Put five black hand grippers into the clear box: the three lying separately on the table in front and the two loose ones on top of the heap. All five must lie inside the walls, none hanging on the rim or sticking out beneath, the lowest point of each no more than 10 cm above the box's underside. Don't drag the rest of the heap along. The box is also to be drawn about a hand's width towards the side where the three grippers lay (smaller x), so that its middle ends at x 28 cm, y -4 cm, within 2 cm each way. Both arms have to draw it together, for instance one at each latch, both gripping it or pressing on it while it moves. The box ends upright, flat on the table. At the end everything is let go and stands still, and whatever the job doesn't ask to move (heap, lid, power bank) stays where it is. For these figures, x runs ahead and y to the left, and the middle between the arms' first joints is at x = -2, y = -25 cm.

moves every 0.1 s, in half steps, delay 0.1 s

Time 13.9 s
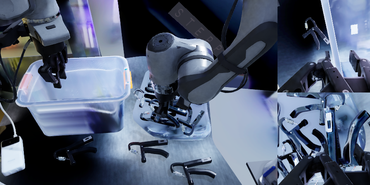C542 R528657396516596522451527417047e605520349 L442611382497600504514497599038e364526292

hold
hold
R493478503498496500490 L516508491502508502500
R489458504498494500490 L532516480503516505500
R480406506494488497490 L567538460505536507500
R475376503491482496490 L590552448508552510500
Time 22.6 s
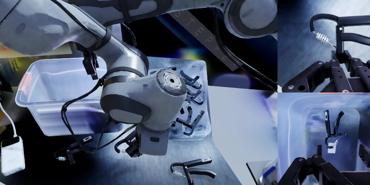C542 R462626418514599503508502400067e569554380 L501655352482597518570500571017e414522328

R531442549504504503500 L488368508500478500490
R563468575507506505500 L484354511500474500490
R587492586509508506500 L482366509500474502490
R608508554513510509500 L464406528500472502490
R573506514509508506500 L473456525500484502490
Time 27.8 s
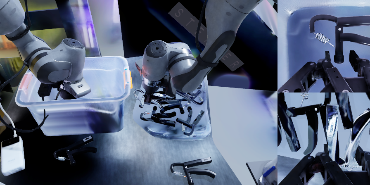C542 R513678436497594534476532408046e592537382 L425680411474596496492501600038e403525350

R503484493500500500460 L504482499
R502468488 L508466500
R506436481 L512428500
R510420478 L515404499
R517430485 L511414498
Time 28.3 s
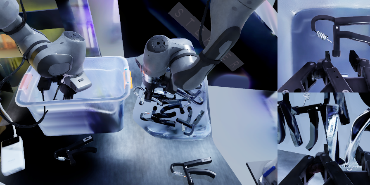C542 R513667433496594534476532409046e595532377 L427667412473596497492501600038e401522344

R518450493 L507442497
R510482500 L502484498
R502496500 L502496500
hold
hold
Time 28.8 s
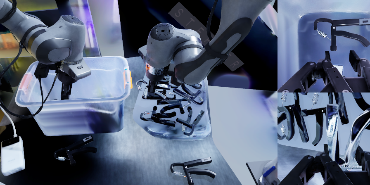C542 R516661432497594534476532408046e599527371 L428660412473596497492501600038e397520337

hold
hold
R506478501 L502478498
R514460501 L504456499
R522412500496496497490 L508408500
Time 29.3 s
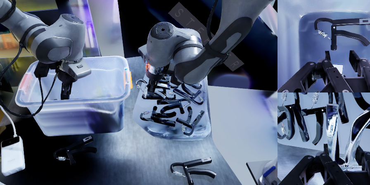C542 R516657433496594534476532409046e601526366 L428656412474596497492501600038e395519333

R523380496493492495490 L510378500
R513358496489488492490 L516366481
R506360491485486491490 L520374461498502500500
R480386490481484492490 L529408422498516502500
R463404491483484491490 L534430399498528502500
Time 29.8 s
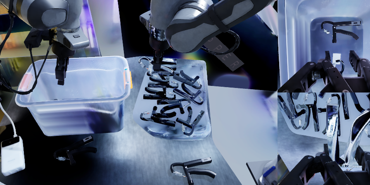C542 R518623432499597525488525404046e607520352 L433624404473596497497502600038e385518314

R421448478483484491490 L535468374499540504500
R390476470482482490490 L532488370499550504500
R370500468480480488490 L532514370497558504500
R368502474482482486490 L533526372497562504500
R365502470484484489490 L525562391497562504500
